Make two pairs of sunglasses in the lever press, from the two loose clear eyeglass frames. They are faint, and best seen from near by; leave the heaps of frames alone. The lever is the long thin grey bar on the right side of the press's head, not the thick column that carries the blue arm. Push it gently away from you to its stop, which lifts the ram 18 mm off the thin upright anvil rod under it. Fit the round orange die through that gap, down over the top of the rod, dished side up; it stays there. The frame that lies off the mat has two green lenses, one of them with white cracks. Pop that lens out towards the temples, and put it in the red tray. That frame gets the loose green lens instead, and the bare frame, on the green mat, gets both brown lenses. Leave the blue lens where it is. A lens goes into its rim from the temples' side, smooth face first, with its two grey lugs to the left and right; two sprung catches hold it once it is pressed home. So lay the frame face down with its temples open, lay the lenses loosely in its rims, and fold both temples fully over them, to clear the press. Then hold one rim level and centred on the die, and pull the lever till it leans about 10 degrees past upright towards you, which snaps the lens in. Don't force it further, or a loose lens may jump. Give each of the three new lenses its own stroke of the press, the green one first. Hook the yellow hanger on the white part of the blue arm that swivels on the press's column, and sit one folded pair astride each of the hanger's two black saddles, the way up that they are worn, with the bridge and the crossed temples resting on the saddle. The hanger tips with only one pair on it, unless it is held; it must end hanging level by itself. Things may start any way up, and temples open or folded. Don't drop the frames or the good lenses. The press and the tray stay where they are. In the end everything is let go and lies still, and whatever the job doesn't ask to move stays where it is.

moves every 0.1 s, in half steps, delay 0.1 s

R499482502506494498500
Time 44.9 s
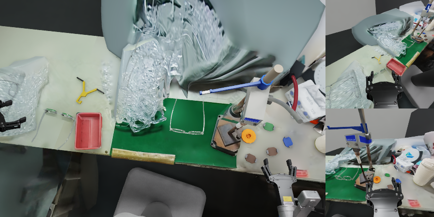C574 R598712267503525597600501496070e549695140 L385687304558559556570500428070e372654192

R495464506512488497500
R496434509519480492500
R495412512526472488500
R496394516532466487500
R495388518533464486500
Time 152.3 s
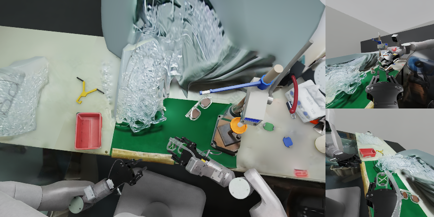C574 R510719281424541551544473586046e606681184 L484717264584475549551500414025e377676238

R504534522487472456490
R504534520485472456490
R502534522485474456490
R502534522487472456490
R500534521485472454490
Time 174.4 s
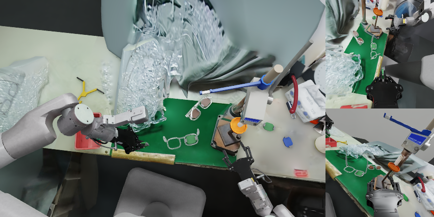C574 R566721280471523593586463536059e616655166 L480711280559579487515473405005e374648250

R580532539472540519500 L382544539516510525496
R580530539473542516500e494526502 L382546539515510523496
R581528541473542516500e491534505 L382548539514510521496
R580536537473542520500 L383552536512512521496
R580534539472542519500 L389550534512512519496
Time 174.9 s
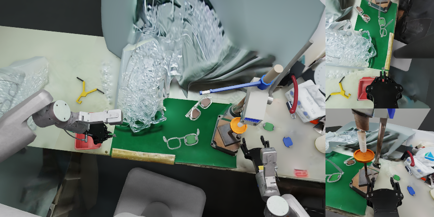C574 R588732289501547588599486506059e614660168 L449723290540592495507491401005e370642240

R584528544474542518500 L399546532511510518496
R577522544478538517500 L425534522508508514496e501478496
R573520543477536515500 L450524513505506509496e502480501
R552512535484526511500 L473516502
R534502530493516506500 L491508496
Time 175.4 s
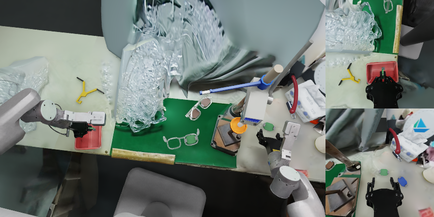C574 R608741297521569569596498473059e612671176 L430731297528596501500501400005e369638237

R517502514497508503500
R504498507e492512502
Re495510497
R499504498
R499506496
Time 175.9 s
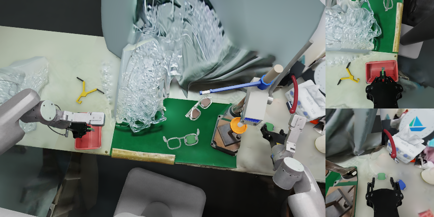C574 R611740300523571567595500468059e610674180 L429731297528596500500500400005e369637237

hold
hold
hold
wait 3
L499514502
L499528502
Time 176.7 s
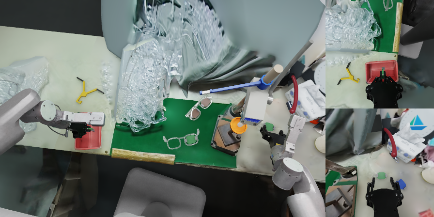C574 R611741299523571567595499468059e610674180 L429732297528596501499501400005e369638238

L500542500
L500550500
L499544498
L499536496
L499520498498500501518
